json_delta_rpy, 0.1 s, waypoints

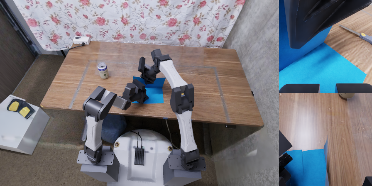R 476 -18 109, 12 61 -78, 99 -6 10, 39. L 400 -23 12, 56 -71 -41, -70 -68 21, 0. Camera -189 -11 918, 57 4 -82, 6 -100 -1

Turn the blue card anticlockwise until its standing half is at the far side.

{"right": {"position": {"x": 5.1, "y": -5.3, "z": 13.5}, "rotation": {"roll": -0.5, "pitch": -1.7, "yaw": 0.4}, "grip": 0.63}, "left": {"position": {"x": 0.2, "y": -0.1, "z": 5.2}, "rotation": {"roll": 0.3, "pitch": 0.4, "yaw": -0.2}}}
